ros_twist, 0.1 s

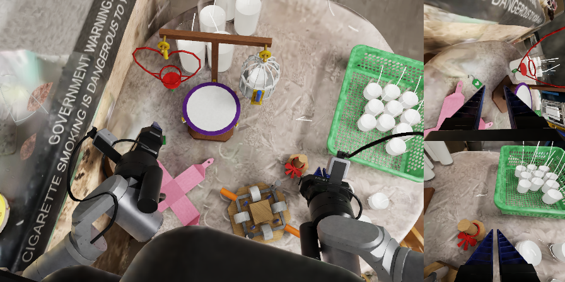R 415 -212 57, 77 4 -64, 6 -100 0, 11. L 375 235 124, 73 26 -63, 68 -35 65, 45. Camera 138 7 914, 30 9 -95, 27 -96 0

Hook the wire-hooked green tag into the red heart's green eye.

right_twist: {linear: {x: 0.000, y: 0.000, z: 0.000}, angular: {x: 0.00, y: 0.00, z: 0.00}}
right_gripper: {position: 0.011}
left_twist: {linear: {x: -0.006, y: 0.013, z: -0.044}, angular: {x: -0.45, y: 0.46, z: 0.28}}
left_gripper: {position: 0.045}
